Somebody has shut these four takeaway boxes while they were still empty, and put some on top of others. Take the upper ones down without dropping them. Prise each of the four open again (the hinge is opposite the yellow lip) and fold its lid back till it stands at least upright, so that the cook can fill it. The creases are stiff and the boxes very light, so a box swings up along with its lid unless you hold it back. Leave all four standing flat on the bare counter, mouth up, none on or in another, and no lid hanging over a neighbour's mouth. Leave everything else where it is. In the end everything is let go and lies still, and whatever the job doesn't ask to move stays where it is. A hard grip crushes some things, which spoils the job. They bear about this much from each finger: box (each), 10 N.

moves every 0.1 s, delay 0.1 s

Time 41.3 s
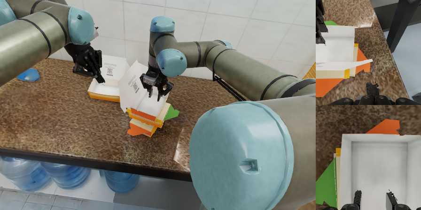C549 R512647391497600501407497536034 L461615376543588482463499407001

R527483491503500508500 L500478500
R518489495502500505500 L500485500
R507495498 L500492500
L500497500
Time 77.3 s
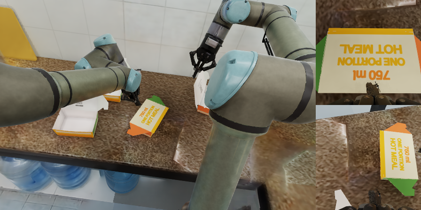C549 R552636413465589471411479541000 L493670399543588481458500409001

R508527481511506511500
R506527477512506511500
R505527474513506511500
R503527471514506510500
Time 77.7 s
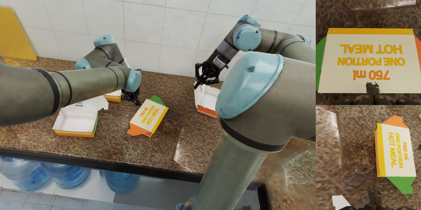C549 R554646405451586487419461543000 L493670399543588481458500409001

R500526469514505510500
R497525467514505509500
R495523466514505508500
R493521466514505507500
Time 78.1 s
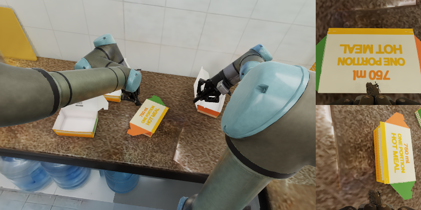C549 R553656393442581507427444540000 L493670399543588481458500409001

R491519467513504506500
R490517469512504505500
R489515471511503504500
R490512475509503504500
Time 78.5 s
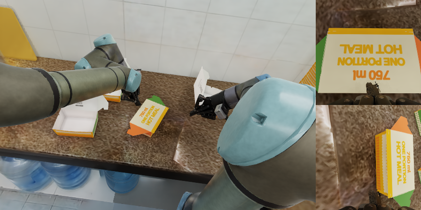C549 R549662381437575522433434534000 L493670399543588481458500409001

R491509480507502503500
R493507485505502502500
R495504491504501501500
R498502496
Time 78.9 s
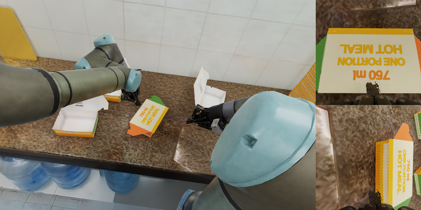C549 R546665375436571529436430530000 L493670399543588481458500409001

hold
hold
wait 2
R498502501
R494506506
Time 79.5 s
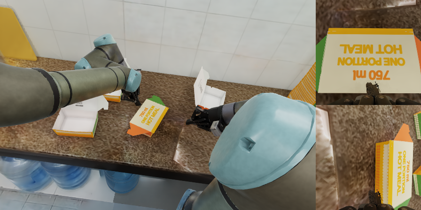C549 R546665375436571530436429529000 L493670399543588481458500409001

R487513512
R480520517499499499500
R473524520
R467528520
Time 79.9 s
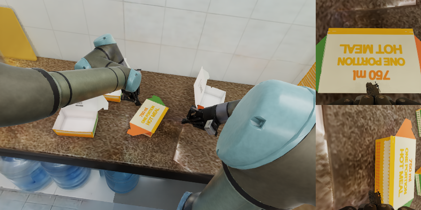C549 R540671380436571529435430529000 L493670399543588481458500409001

R462530518
R460530515
R460528511
R463525507500500501500
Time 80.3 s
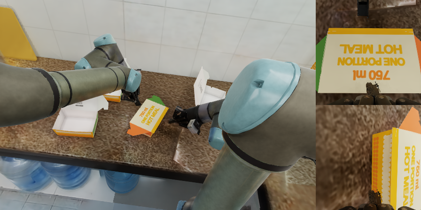C549 R526682387436571529435430529000 L493670399543588481458500409001

R470520504
R481513501
R491505501
R498502500
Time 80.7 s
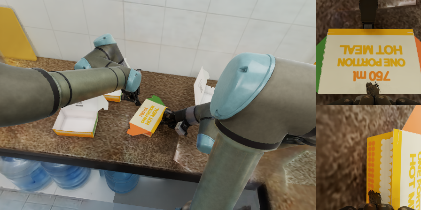C549 R518687388436571529436429529000 L493670399543588481458500409001

hold
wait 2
L500508501
L499522502
L498527502
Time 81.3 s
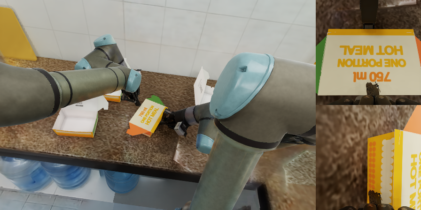C549 R518687388436571529436429529000 L493673399543588481458500409001

L499518501
L500505500
hold
hold
